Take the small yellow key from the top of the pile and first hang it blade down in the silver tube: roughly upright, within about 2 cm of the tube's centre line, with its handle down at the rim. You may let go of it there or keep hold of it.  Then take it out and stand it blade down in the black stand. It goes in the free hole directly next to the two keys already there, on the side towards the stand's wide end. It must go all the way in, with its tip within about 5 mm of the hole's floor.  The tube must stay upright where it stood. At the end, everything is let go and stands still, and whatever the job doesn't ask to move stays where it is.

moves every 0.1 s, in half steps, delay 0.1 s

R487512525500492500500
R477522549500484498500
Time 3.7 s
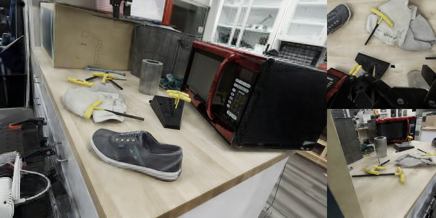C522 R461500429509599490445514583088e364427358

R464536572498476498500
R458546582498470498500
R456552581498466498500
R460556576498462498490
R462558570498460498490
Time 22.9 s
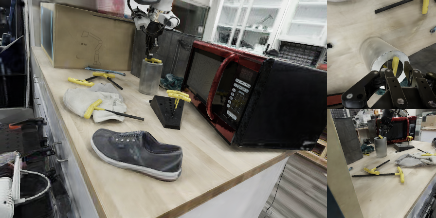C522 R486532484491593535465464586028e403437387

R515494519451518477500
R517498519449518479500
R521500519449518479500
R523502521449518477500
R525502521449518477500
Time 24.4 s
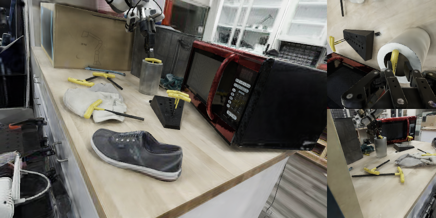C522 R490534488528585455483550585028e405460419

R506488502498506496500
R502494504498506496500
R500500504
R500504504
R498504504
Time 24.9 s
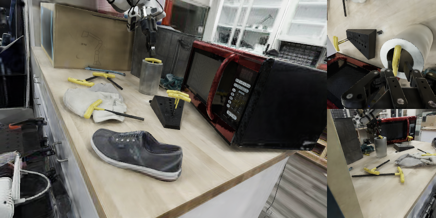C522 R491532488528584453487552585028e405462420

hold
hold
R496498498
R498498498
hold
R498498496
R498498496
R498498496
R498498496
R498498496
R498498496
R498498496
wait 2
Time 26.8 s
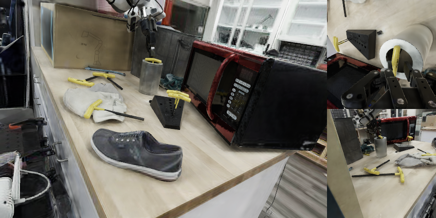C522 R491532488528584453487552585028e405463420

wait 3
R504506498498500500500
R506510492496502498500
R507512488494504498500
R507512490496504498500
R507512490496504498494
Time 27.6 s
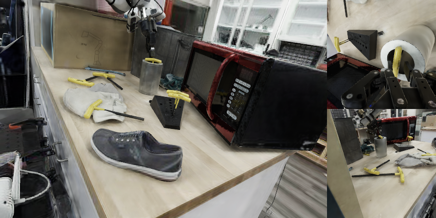C522 R491533486528583452487553584028e406462420

R509514489496504498494
R508514494
R508514496
R508512498
R508510500
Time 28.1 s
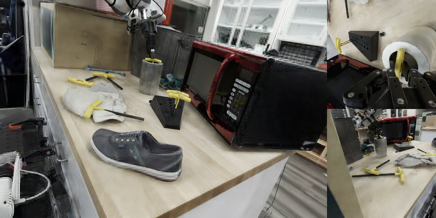C522 R491534485527583451488554583022e406462420

R508508500
R508508502
R508506504
R508506504
R508506504
R508506504
R506506504
R506504504
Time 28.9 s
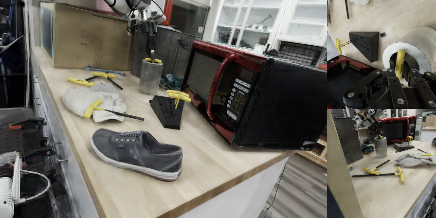C522 R491535484527582450488554583022e406463420

R504502506
R504498508
R502498508
R502496508
R500498506
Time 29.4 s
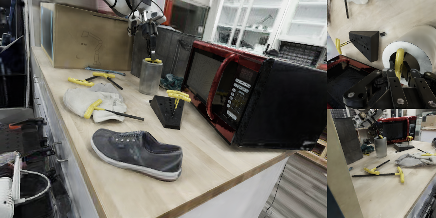C522 R492536484527582450489554583022e406463421

hold
hold
hold
hold
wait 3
R498500498500500502478
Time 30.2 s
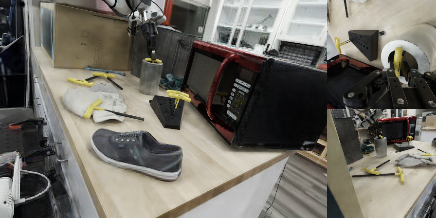C522 R492536485528582450489554583022e406464421

R498500498500500502478
R498500498500500502482
R496502498500500502487
R496502498500500502487
R496502498500500502487
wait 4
R496478498
R496456498
R498416500502504502490
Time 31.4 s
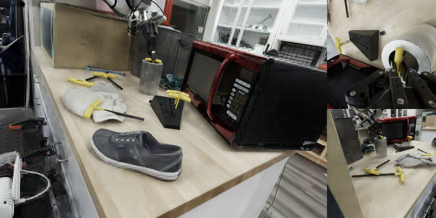C522 R492535485528582450489555583014e406464421

R498382500506508502490
R500358500510512501490
R506348498512514501490
R520364491512514501490
R535386486510512499490
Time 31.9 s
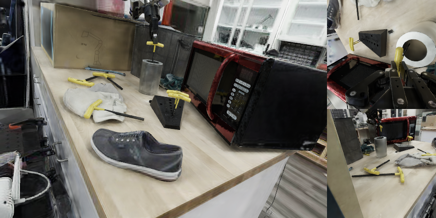C522 R491514484524583450494552585014e407465421

R536436492506508500490
R532480500504504500490
R523508509
R515514511e517546515
R510506507e511528509
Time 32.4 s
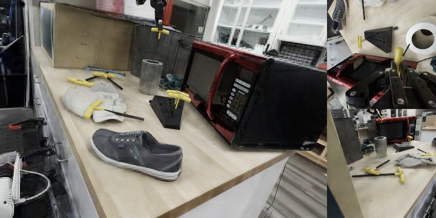C522 R495502482522585453497549587014e412473424

R508498502
R506490502
R502490502
R500492502e498492498
Re498488496
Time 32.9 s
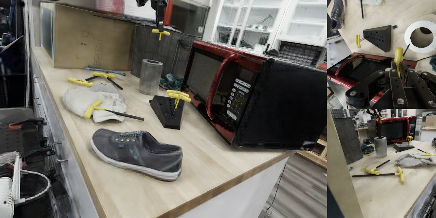C522 R496503482523585453497549587014e413478425

hold
hold
R502502498
hold
hold
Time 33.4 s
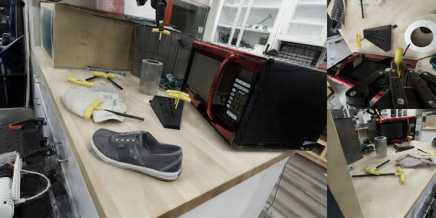C522 R496502482523585453497549587014e413478425

hold
hold
hold
hold
hold
R500496502
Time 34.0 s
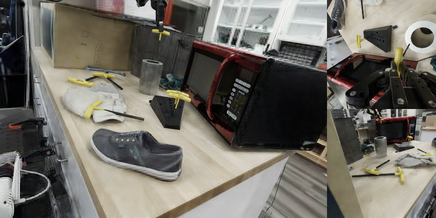C522 R496503482522585452497549587014e413478425

R500496502
R500496502
hold
hold
hold
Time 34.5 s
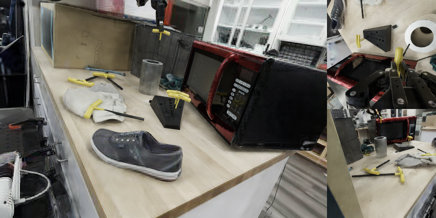C522 R496503482523585453497549587014e413477425

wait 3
R509500485
R511502473
R517502449500504500490e451380453
R522504425e444358435
R519506399500510502490e446356425
R506522384494512506490
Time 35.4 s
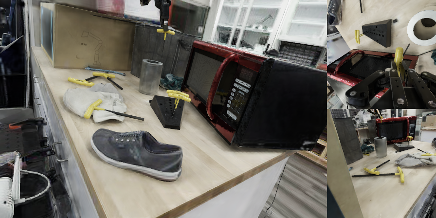C522 R503497479527587458498544590014e410467420

R501560370489514511490
R505586372486514509490
R512578383488514505490
R508544423492508498490
R510520431496508494490
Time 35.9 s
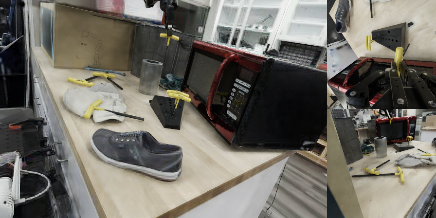C522 R506508457516587453502548588014e406452410

R516510435500506492490
R524512425500508492490
R531520416500508492490
R535524414500510492490
R536528418500508492490
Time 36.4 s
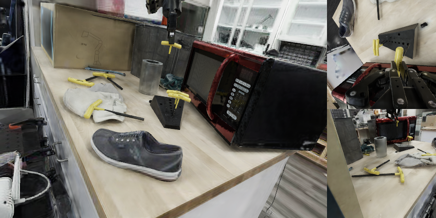C522 R508512445513587452506547588014e404447404

R536532422500506492490
R534534426497504490490
R534536430497504490490
R534540434497502490490
R535544440497500490490
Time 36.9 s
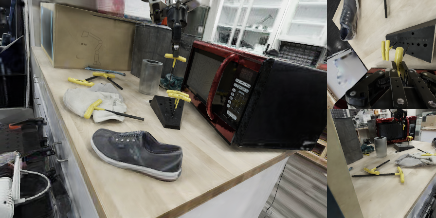C522 R513522429511587453510546588014e405443398

R533542448497500490490
R528524466495498490490
R525518479495498490490
R525512489495498490490
R526510493497498490490
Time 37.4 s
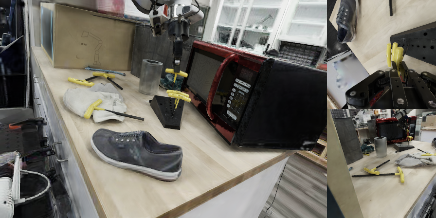C522 R515533419510588453511546588014e406442396

R528508492497498490490
R528504494495498490490
R528502496495498490490
R528498502495498490490
R528498504495498488490
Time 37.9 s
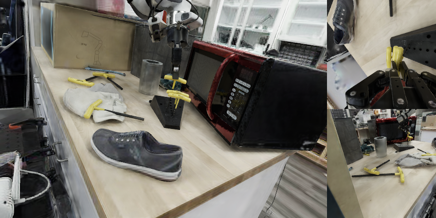C522 R515538416510588453510546588014e406442396

R530500504495498488490
R530500504495498488490
R530494504495498490490
R530488506493498490490
R530486506493498490490
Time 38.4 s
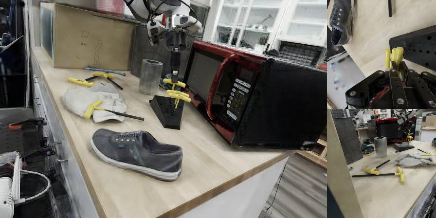C522 R515541416510588454510545588014e406442395

R531486508493498490490
R531486508493498490490
R531486508493498490490
R529488510496500492490
R523490511498500494490
R519494511
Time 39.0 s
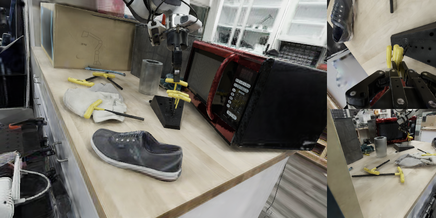C522 R517539416513587452511547588014e406443396

R512496505
R506500502
hold
hold
R494498498
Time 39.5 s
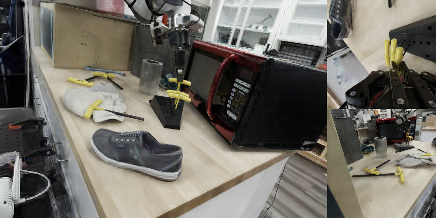C522 R520539417515586452512547588014e408444397

R494498498
R494498498
R494498498
R494498498
R496498500
R496498500
R496498500
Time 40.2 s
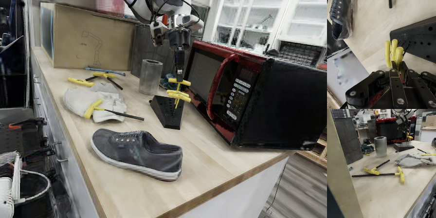C522 R519539417514586451512547587014e408444397

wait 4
R496500502
R496504502
R496506502
R496508502
R496510500
R496512500
R496514498
R496514498
R496516498
R496516496
R498516498
R498514498
R498514498
R500514498
R500514498
R500512500
R502508502
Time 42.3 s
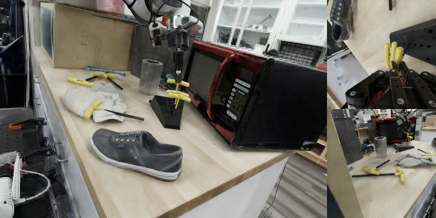C522 R518540417513586451511548587014e408444397

R504506504
R504504502
R502502502
hold
hold
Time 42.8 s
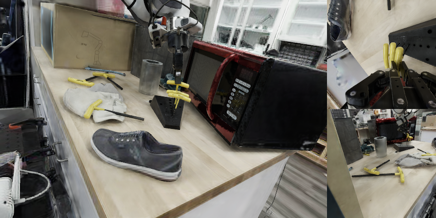C522 R518541417514586452512547587014e408444397

hold
R502502500
R502504500
R502508500
R502514500
R502518500
R500522498
R500516498
R500516498
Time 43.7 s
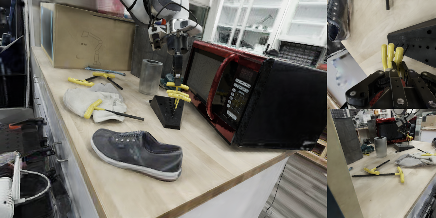C522 R518543417514586452512547587014e408444397

R502516498
R502516500
R502516498
R502514498
R502512498
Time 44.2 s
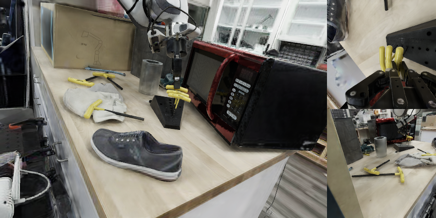C522 R518546417514586452512547587014e408445398

R502508498
R502506498
R502504498
hold
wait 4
R502502500500500500514
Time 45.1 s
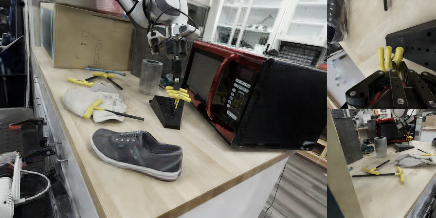C522 R518547417514586452512547587014e409445398

R502502500500500500509
R502502500500500500509
hold
hold
R498494504
